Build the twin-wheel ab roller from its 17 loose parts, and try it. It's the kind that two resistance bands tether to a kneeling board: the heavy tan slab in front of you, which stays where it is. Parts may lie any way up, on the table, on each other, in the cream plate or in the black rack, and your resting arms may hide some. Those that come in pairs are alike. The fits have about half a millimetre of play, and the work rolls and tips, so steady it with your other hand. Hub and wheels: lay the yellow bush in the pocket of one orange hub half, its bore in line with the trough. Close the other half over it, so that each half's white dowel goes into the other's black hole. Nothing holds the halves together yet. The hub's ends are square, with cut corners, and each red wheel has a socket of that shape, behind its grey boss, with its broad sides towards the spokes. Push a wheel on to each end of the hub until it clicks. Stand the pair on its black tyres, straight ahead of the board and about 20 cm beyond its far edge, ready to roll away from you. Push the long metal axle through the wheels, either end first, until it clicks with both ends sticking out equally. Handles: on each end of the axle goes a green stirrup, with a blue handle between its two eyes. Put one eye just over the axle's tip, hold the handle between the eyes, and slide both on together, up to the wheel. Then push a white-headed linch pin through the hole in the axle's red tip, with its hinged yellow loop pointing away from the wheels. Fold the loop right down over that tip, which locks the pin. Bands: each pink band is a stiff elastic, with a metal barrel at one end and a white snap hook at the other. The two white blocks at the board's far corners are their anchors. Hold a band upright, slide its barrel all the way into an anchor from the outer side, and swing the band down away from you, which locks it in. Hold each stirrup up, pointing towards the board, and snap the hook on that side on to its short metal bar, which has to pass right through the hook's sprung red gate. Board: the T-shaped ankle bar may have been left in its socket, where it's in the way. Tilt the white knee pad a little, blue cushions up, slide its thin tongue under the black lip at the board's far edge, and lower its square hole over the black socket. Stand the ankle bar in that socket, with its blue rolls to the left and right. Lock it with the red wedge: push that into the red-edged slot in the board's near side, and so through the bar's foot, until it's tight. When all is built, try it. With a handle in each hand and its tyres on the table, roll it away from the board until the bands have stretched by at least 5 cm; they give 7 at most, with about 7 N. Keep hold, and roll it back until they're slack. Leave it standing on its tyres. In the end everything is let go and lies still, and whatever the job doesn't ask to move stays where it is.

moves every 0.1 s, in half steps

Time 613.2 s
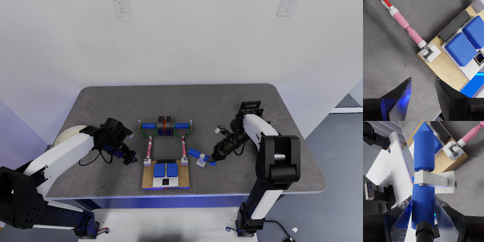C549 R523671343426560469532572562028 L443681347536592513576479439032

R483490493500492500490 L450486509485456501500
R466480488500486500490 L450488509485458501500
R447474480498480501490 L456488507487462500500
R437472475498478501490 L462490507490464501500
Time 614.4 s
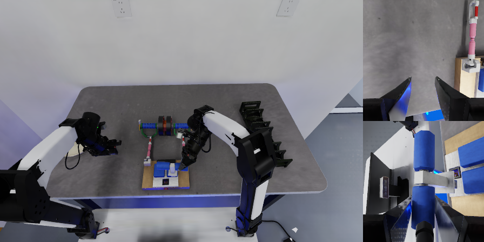C549 R492666332446560441504571570028 L421679353524596515597476503032

R440534485499480503490 L457496511489462499500
R458526489501486502490 L470496506492474501500
R478518497501494502490 L470498504492472501500
R488518502 L462498507492464501500
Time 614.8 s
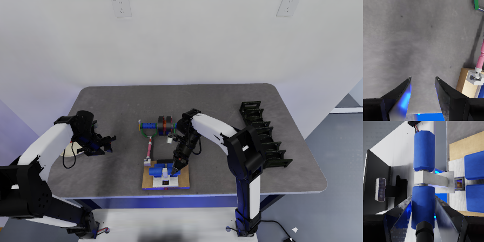C549 R485671330451560437498571570028 L415679355521597514594476524032

R492516501 L451500511490458501500
R494508500 L451502511490456501500
R496504501 L450504509490456501500
R496504501 L450504509490456501500
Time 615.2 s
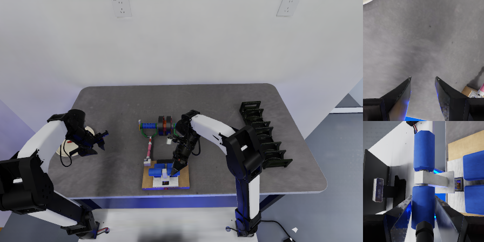C549 R485672330451560437498571570028 L405680358516598513584479551032

R496504501 L451504511490456501500
R496504501 L450504509490456501500
R496504501 L450506509490454501500
L448508509490454501500
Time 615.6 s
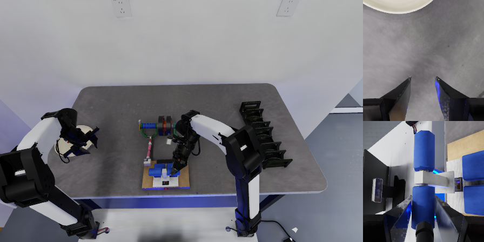C549 R485672330451560437498571570028 L397681360512599511568483571032

L448510509490456501500
L450510509490456501500
L450510509490454501500
L450510509490454501500
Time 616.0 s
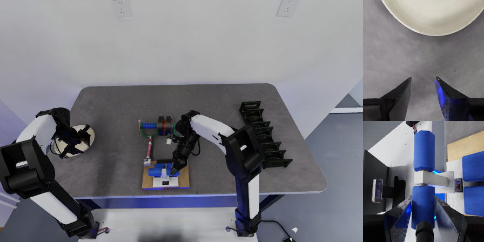C549 R485672330451560437497571570028 L385684364508599508542489590032

L448512509490454501500
L449514507490454501500
L449516507491454503500
L451514506491458503500
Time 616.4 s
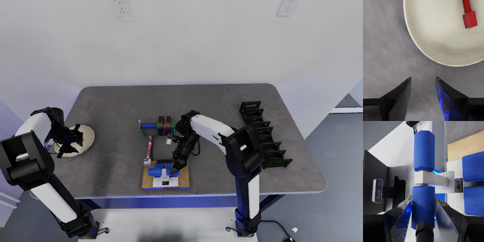C549 R484672330451560437497571570028 L375687366506600505514495599032

L469510502494472502500
L475508500494476502500
L476510504494478502500
L473510503494478502500
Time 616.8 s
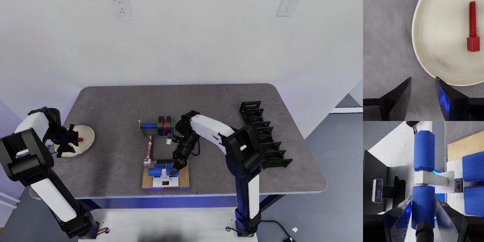C549 R484672330451560437497571570028 L370690368504600503498497600032

L479508501494482502500
L485504501494486502500
L489506499494488502500
L487506498496488501500
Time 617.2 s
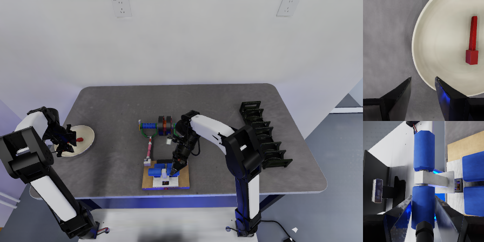C549 R484672330451560437497571570028 L367691369504600502489498599032

L484506497496488501500
L485506499494488502500
L491504499494492502500
L497500497
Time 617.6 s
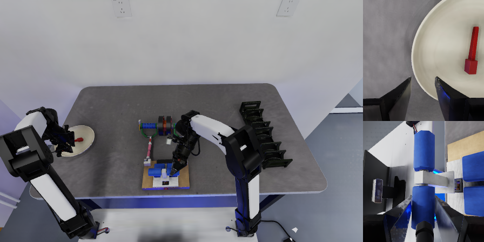C549 R484672330451560437497571570028 L364692370503600501483499599032

L499498496
L501500496
L500500494
L500500494
L500500494
L500500494
L500500494
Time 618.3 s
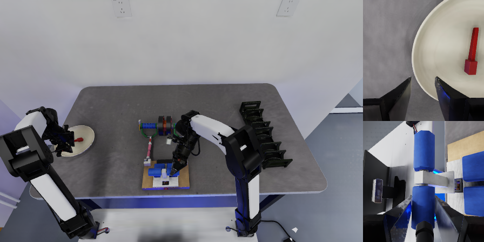C549 R484672330451560437497571570028 L364692369503600501483500598032

hold
hold
hold
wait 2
R499502498 L500502517503500501500
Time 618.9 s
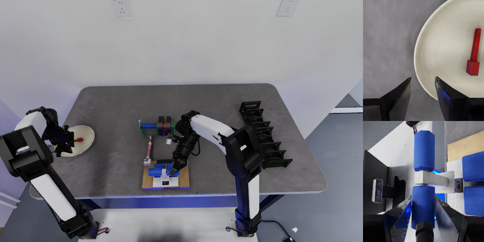C549 R484673330451560437497571570028 L364692369502600500483501598032

R499504498 L497502535504500501500
R499506498 L496504556506502500500
R500506500 L496504563508502499500
R500506500 L500502542506500498500
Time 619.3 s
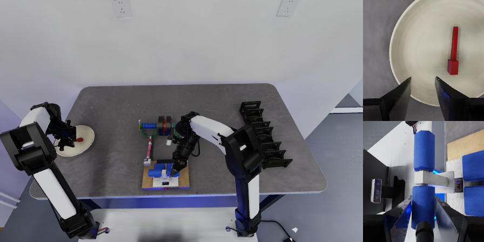C549 R484674329451560437497571570028 L363693379501600503483497599032

L500502536506500498500
R500502500 L498502537
R500502500 L502504537506500498500
R500502500 L502504529
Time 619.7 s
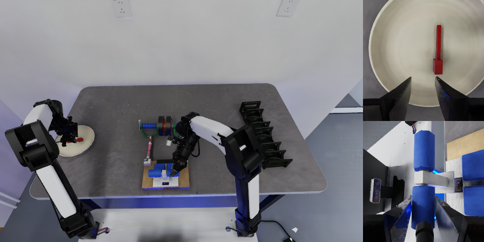C549 R484674329451560437497571570028 L362693385501600506483495598032

R500502500 L501502521
L501502516
L503502516503502497500
L504502518
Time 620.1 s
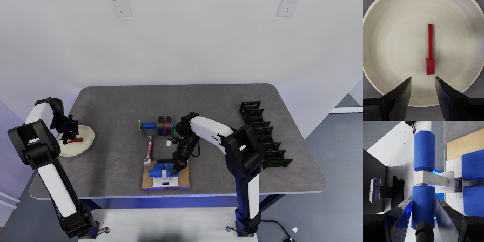C549 R484674329451560437497571570028 L362693388501600507483494598032

L502502518
L502502518
L503502514502500499500
L503502508
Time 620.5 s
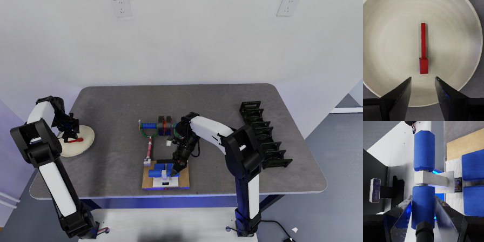C549 R484674329451560437497571570028 L362693391502600507483493598032

L501502504
L501502504
L501502504
hold
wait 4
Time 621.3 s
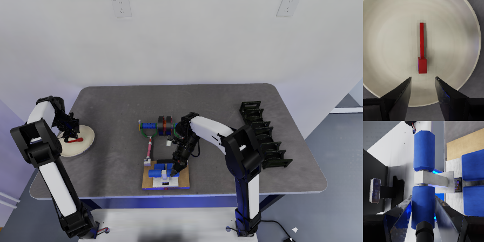C549 R484674329451560437497571570028 L362693391502600508483492598032

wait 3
R499502498498500501490 L500512500
R499506498 L501522502499498503500
R500510500 L501532504
R500512500 L499538504
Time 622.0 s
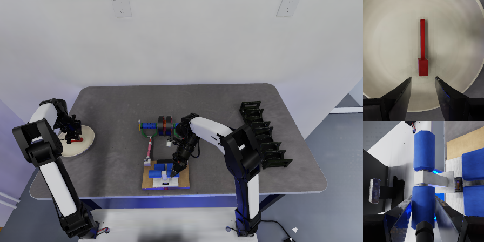C549 R484675329451559436498572569028 L363697391502600508483493598032

R501514502 L495534504
R501514502 L493530504
R500522500 L494520502
R501530502 L496514501
